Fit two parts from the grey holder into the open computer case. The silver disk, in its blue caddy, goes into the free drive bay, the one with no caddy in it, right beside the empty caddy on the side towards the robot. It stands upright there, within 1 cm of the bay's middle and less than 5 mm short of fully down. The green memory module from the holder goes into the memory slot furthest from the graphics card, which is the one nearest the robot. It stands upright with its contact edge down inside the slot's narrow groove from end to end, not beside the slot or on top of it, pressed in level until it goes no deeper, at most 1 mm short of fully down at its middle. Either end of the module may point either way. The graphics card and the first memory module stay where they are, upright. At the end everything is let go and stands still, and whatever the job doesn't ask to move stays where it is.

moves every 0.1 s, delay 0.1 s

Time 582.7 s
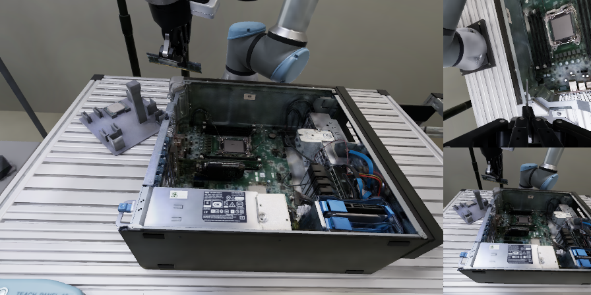C545 R488562379504591540481540410003

R579500495510485496497
R565518496509489497497
R551535497507491498497
R526555499503496499497
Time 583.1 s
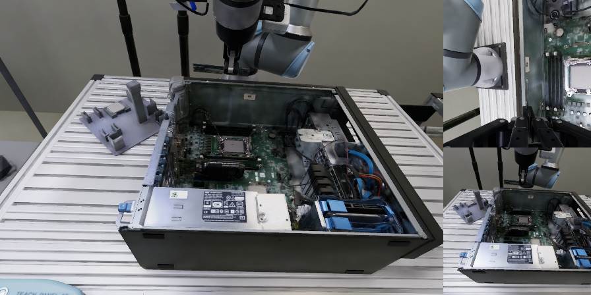C545 R512567378500586551497551414003

R512560499
R501565501
R501564501
R501556502
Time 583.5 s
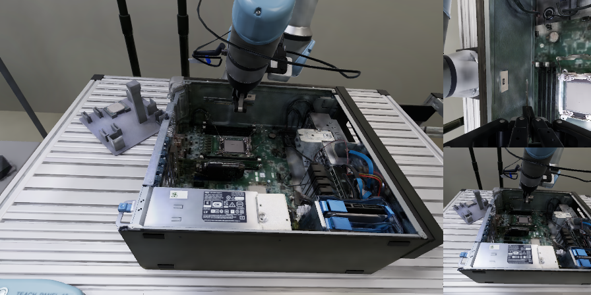C545 R515590377499586551498551414003

R501547503
R500531505
R500521507
R500509505
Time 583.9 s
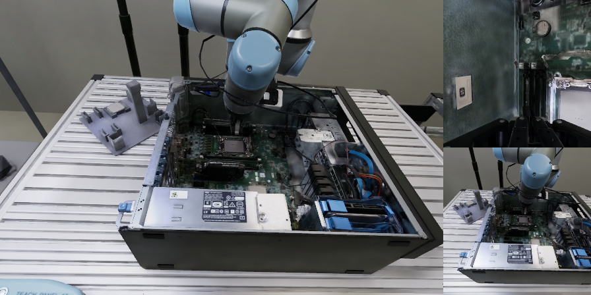C545 R515603379500586551498551414003

R500504503
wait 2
R500502502
R501505504
R500506505
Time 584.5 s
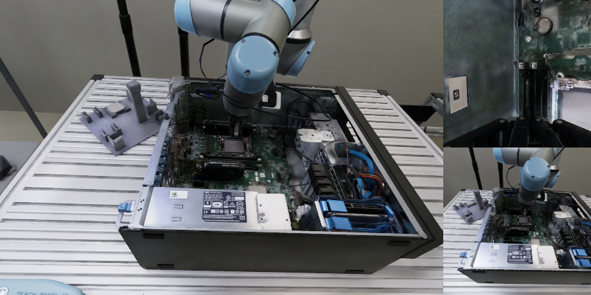C545 R515605380500586551498551414003

R500505504
R500503503
R500503503
R500502502
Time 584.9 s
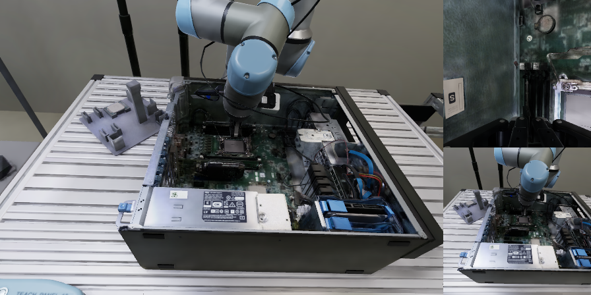C545 R515607381500586551498551414003

hold
hold
hold
hold
R500500499
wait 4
R500500500500500499514
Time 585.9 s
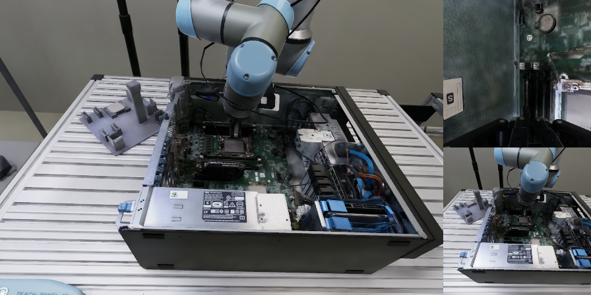C545 R515607381500586551498551414003

R500501500500500499506
R500501500500500500506
hold
hold
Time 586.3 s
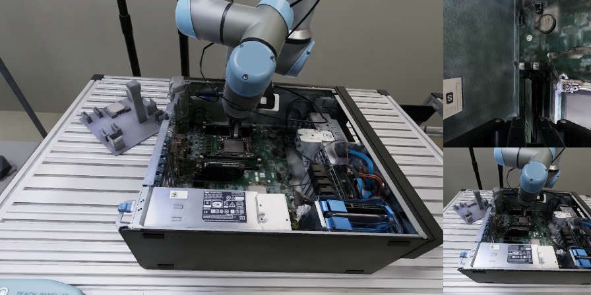C545 R515607381500586551498551414009

hold
R501499503501500499500
R500497505
R500495505502500500500
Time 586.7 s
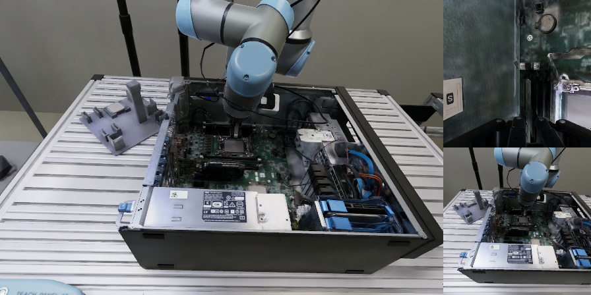C545 R515607382500585552499552415009

R500493504
R500495504
R500497505
R500499503
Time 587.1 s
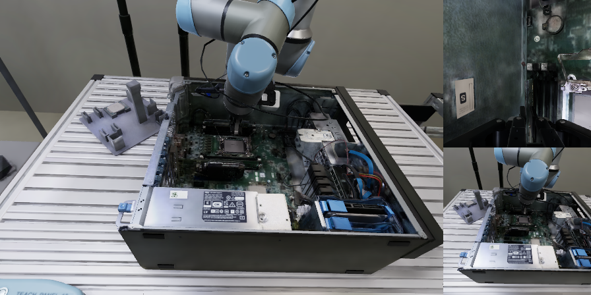C545 R515605384500585553499553415009

R499499501
hold
hold
R500501500
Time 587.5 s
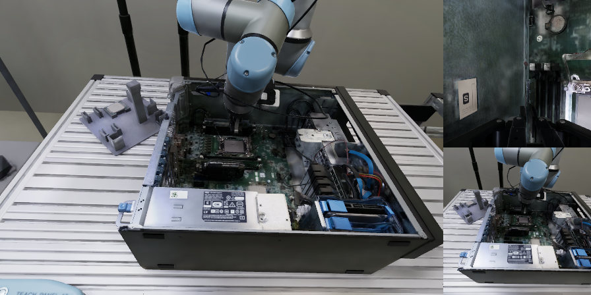C545 R515605384500585553499553415009

R500502500
R500503500
R500504501
R500504501
R500504501
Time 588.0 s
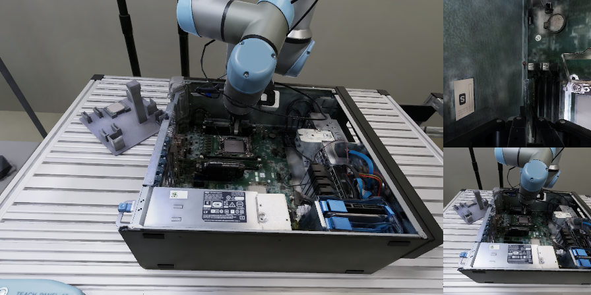C545 R515606384500585553499553415010

R500503501
R500502501
hold
hold
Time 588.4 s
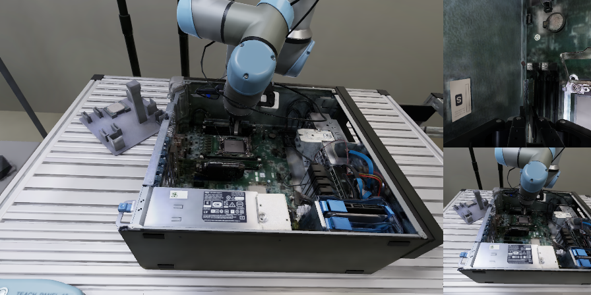C545 R515607384500585553499553415010

R500501501501500500510
R500500501501500500510
R500500501500500500510
hold
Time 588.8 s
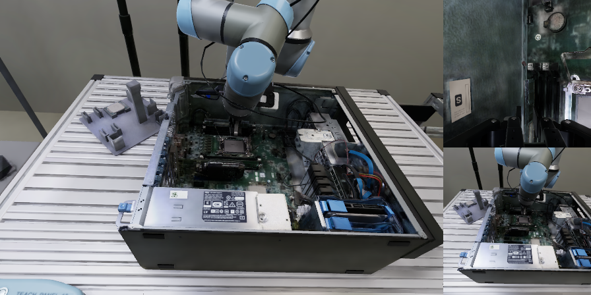C545 R515607384500585553499553415020

hold
hold
R500494494
R500487488
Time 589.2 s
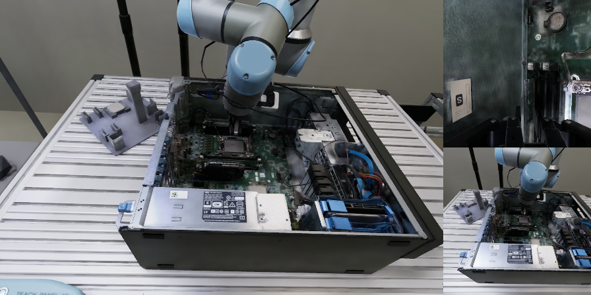C545 R515606384500585553499553415020

R498478482
R497474480
R494462474
R492454470
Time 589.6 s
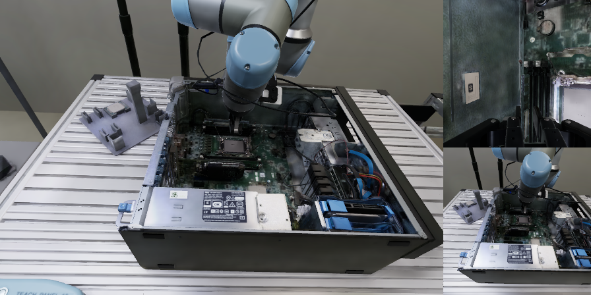C545 R514597376500585553499553415020

R490448467
R490449467
R491455471
R492461475
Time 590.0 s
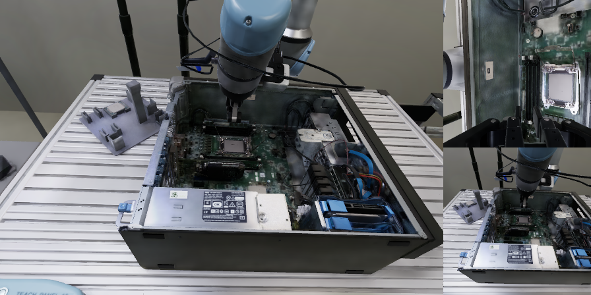C545 R510578364500585553499553415020

R495473483
R497482487
R499493495
R500497497
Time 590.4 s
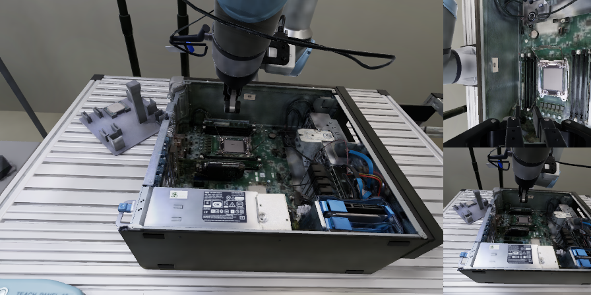C545 R509570359500585553499553415020

hold
hold
hold
hold
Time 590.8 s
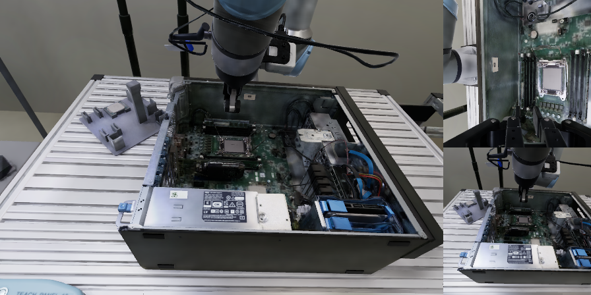C545 R509570359500585553499553415020

hold
hold
hold
hold
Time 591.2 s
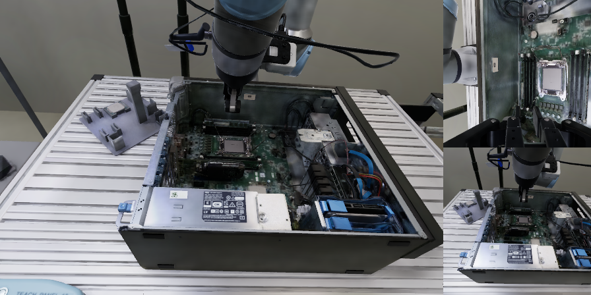C545 R509570359500585553499553415020

hold
hold
hold
hold
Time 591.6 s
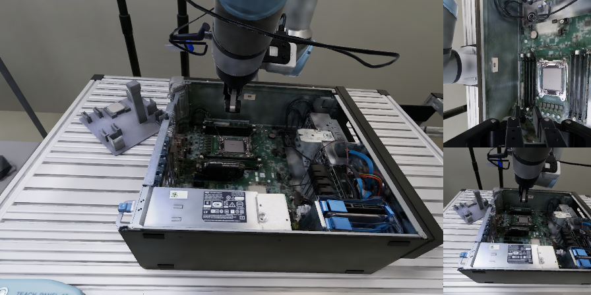C545 R509570359500585553499553415020

done
